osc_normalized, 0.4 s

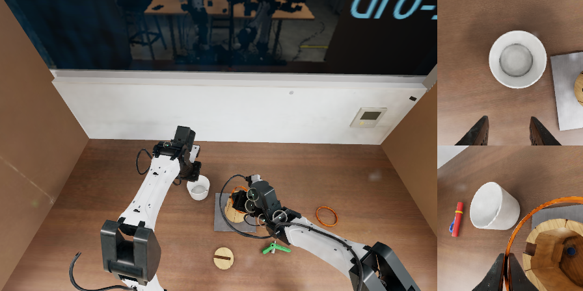R 354 17 160, 62 54 -57, 7 -76 -64, 3. L 403 186 216, 35 -5 -94, -16 -99 0, 30. Camera -45 70 889, 66 1 -75, 3 -100 1

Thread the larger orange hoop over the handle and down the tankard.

[0.008, 0.055, -0.038, -0.158, 0.046, 0.034, 1.00, 0.000, 0.000, 0.000, 0.000, 0.000, 0.000, 0.35]
